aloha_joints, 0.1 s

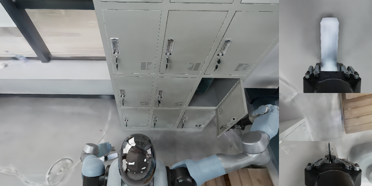R joints -97 -26 22 46 -113 -36 87, 365 -657 663, 6 37 -93, -98 20 1, 5. L joints 25 -68 77 -31 -28 25 23, 271 349 24, -11 19 -98, -96 -29 5, 48. Camera -101 -7 1778, 56 1 -83, 2 -100 0
[0.444, -1.182, 1.341, -0.539, -0.480, 0.442, 0.399, 0.46, -1.689, -0.456, 0.385, 0.808, -1.970, -0.628, 1.510, 0.05]

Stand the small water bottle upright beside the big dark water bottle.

[0.382, -1.048, 1.340, -0.800, -0.478, 0.562, 0.370, 0.03, -1.687, -0.455, 0.388, 0.808, -1.969, -0.628, 1.501, 0.00]
